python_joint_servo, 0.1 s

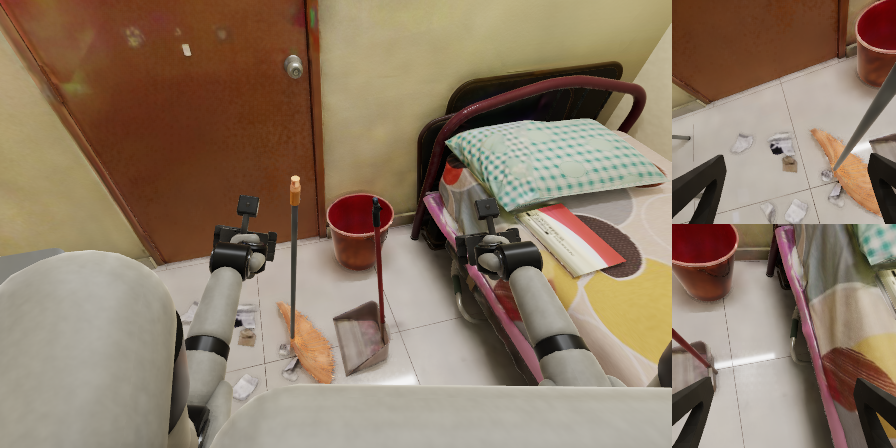R joints 5 15 0 -97 0 41 0, 590 -289 789, 73 -14 -67, 1 -98 22, 89. L joints 6 13 1 -98 0 39 1, 593 278 796, 76 14 -64, 1 -98 -20, 89. Torso joints 680. Base. Camera 64 56 1411, 69 1 -73, 1 -100 0
right.servo_j([0.085, 0.258, 0.009, -1.686, -0.003, 0.715, -0.004])
right.gripper.move(0.089)
left.servo_j([0.112, 0.233, 0.010, -1.719, 0.002, 0.683, 0.016])
left.gripper.move(0.089)
torso.move(0.680)
base.move(0.000, 0.000, 0.000)

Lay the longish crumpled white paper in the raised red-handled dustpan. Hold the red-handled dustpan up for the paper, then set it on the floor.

base.move(0.009, 0.003, -0.007)
